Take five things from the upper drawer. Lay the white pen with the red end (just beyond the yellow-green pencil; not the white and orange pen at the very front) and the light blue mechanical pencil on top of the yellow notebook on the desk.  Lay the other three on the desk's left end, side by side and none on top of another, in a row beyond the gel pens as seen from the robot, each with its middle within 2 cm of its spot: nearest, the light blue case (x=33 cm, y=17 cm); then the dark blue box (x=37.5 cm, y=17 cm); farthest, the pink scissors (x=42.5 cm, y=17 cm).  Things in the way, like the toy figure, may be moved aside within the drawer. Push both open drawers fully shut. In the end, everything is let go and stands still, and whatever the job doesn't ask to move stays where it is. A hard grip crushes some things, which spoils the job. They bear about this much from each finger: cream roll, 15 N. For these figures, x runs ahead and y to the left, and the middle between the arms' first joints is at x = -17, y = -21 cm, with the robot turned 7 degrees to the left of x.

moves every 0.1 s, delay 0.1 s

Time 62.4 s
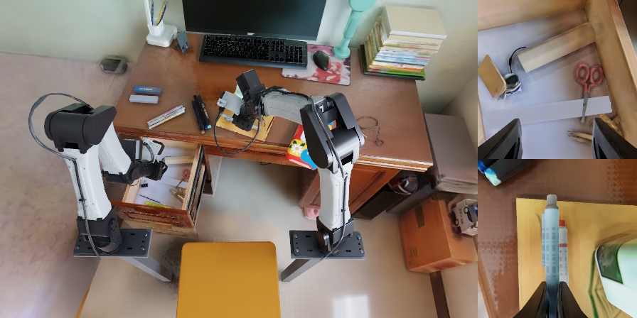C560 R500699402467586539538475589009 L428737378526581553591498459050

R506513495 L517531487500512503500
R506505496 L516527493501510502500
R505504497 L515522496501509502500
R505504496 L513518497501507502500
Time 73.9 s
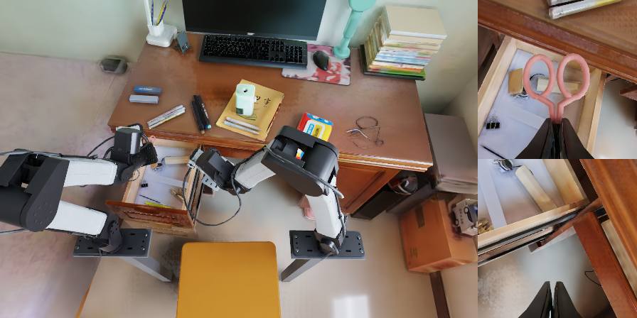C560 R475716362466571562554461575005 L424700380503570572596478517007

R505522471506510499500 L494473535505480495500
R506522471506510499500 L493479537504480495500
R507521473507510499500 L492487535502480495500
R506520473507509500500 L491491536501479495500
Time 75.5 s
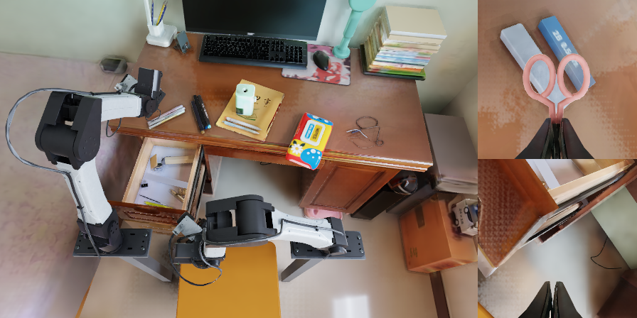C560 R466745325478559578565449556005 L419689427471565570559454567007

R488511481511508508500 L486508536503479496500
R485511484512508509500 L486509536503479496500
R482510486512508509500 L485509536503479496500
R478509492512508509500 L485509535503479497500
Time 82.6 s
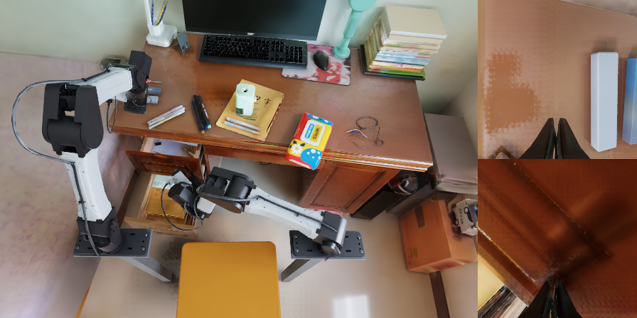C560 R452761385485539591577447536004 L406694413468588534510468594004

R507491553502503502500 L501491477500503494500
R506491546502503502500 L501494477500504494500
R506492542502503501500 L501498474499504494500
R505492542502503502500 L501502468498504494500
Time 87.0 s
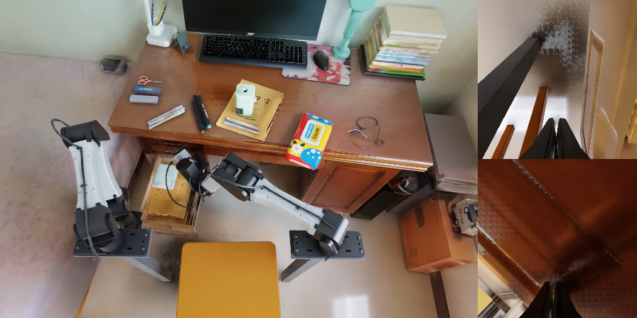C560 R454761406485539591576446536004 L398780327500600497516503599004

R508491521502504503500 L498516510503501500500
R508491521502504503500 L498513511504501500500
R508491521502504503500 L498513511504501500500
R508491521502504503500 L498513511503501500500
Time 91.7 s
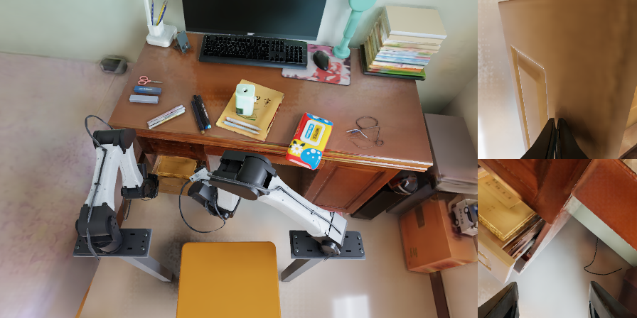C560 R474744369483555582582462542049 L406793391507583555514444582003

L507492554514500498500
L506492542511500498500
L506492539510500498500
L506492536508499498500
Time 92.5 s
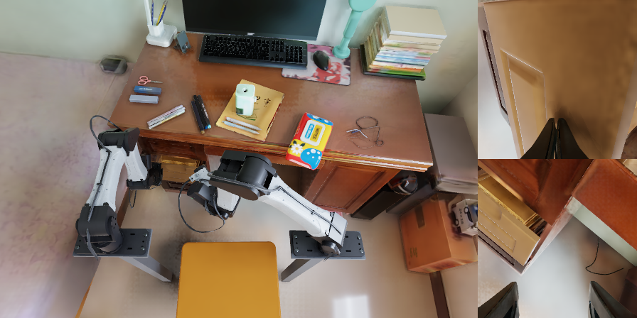C560 R474744369483555582583463542049 L408793406508577563513436576003

R499499501 L505492528507500499500
L505492528507500499500
L505491527507500499500
L505491526506499499500
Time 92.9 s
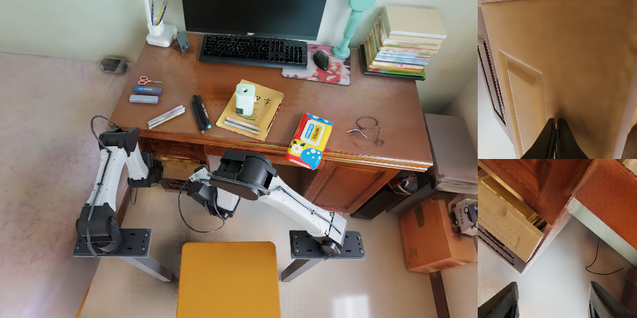C560 R474744369483555582583463542049 L408793410509576565513435575003

L505491525506499499500
L505491523506500499500
L505491520506500500500
L505491518505500500500
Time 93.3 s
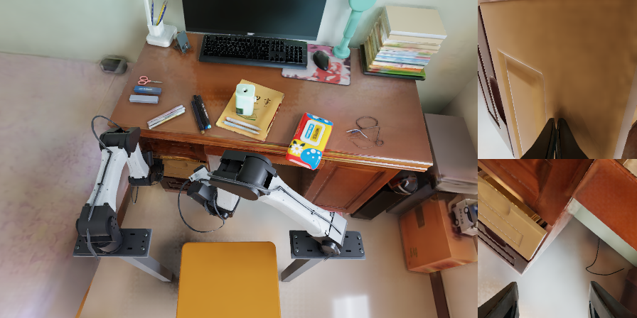C560 R474744369483555582583463542049 L408793412509575565513434574003

L504491518505500500500
L505491518505500499500
L505491518505500499500
L504491516505500500500
L504492513504500500500
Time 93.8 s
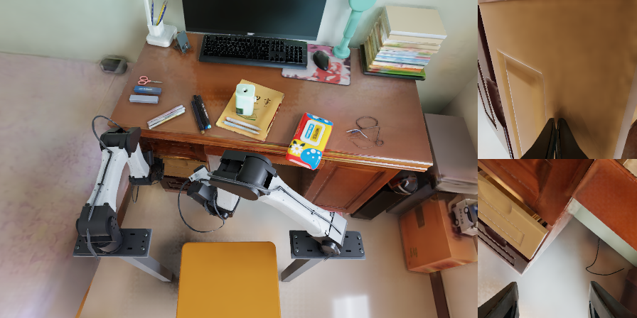C560 R474744369483555582583463542049 L409793413508574566513433573003

L502493510504500500500
L502493510504500499500
L502493510504500499500
L502493510504500499500
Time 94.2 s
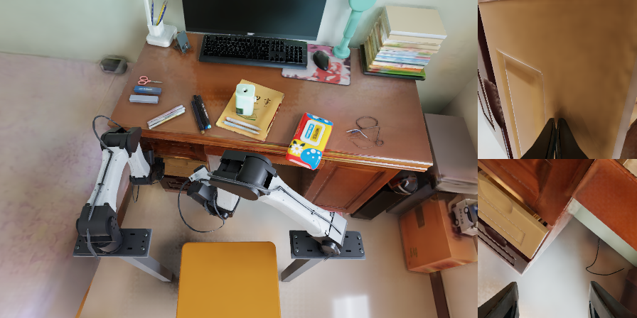C560 R474744369483555582583463542049 L409793413508575566512433574003

L501489499503501500500
L500485488
L499483476501501500500
L497485466496501500500
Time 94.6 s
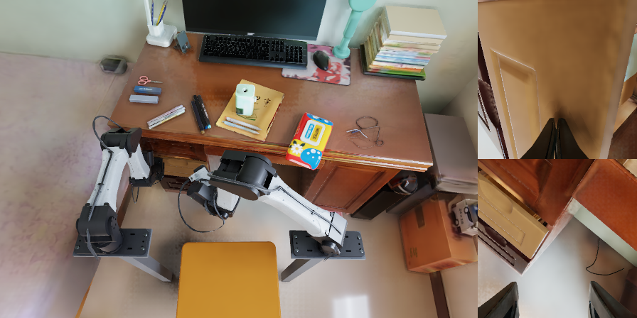C560 R474744369483555582583463542049 L409790412508571570512430570003

L496487464495501500537
L496489467496501500537
L495491471496501500517
L494493478496501501500
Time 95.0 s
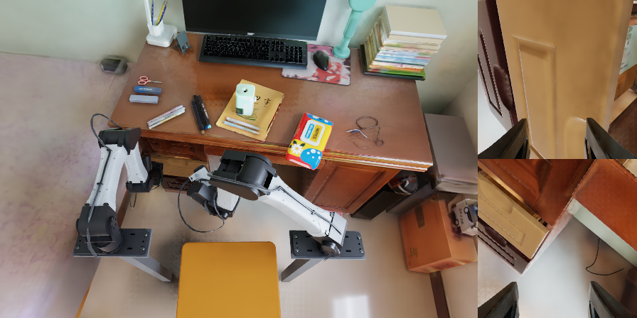C560 R474744369483555582583463542049 L410787403509573568512432572040

L494493482497500501500
L494491484
L494492483
L493494482497500501500
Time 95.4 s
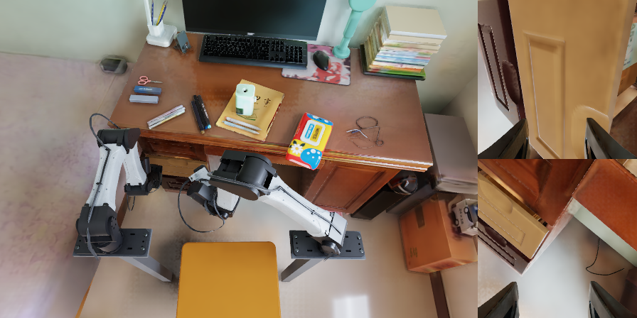C560 R474744369483555582583463542049 L409785399509573567513432572040

L493494483497500501500
L493493484497500501500
L494493484
L494494486
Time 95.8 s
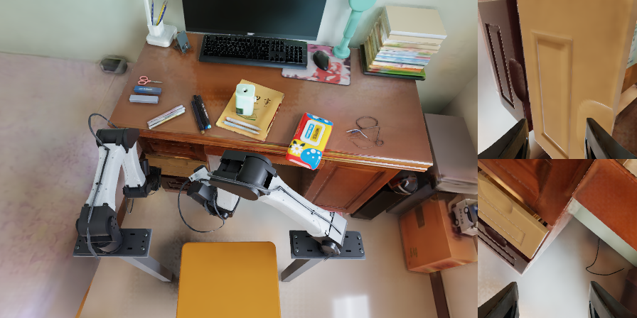C560 R474744369483555582583463542049 L409784397509574567513433573040

L494495488
L495496490
L495496492
L495496492
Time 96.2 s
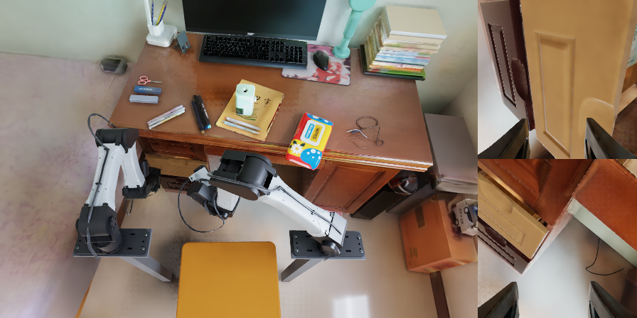C560 R474744369483555582583463542049 L408784396509574566513433573040

L495496492
L496496494
L498498495
L499499498
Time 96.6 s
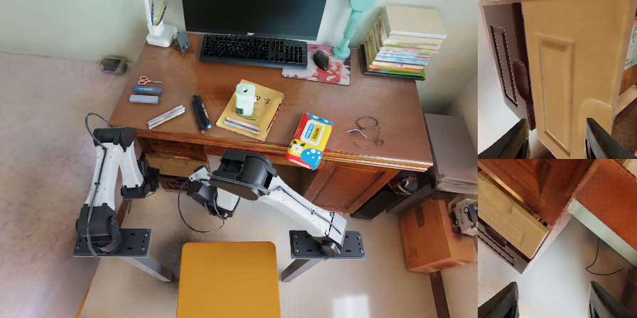C560 R474744369483555582583463542049 L407783394508575566513434574040

hold
hold
hold
hold
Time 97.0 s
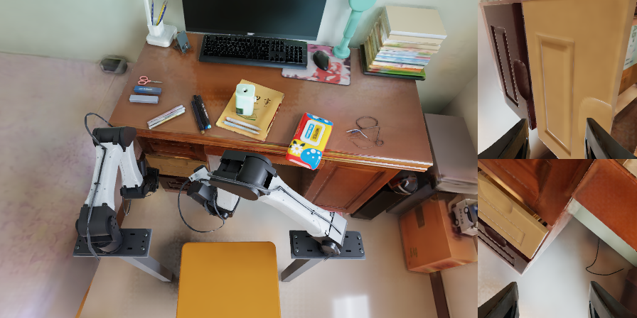C560 R474744369483555582583463542049 L407783395509575566514434574040

hold
hold
hold
hold
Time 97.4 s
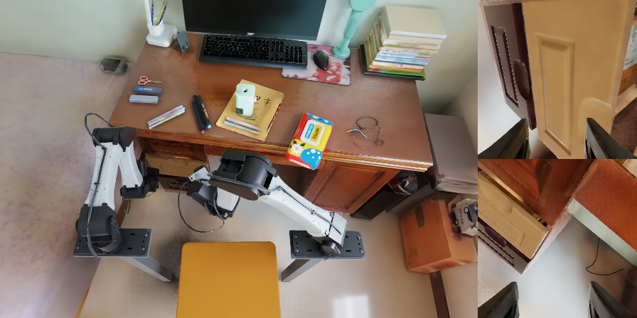C560 R474744369483555582583463542049 L407783395509575566514434574040

hold
hold
hold
hold
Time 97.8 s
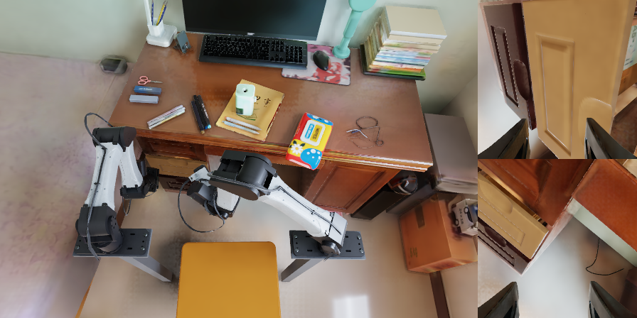C560 R474744369483555582583463542049 L407783395509575566514434574040

hold
hold
hold
hold
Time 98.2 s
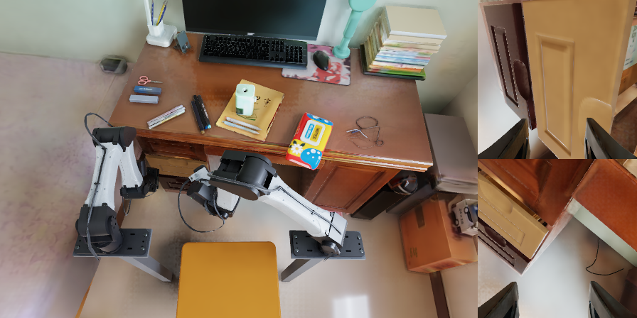C560 R474744369483555582583463542049 L407783395509575566514434574040

done
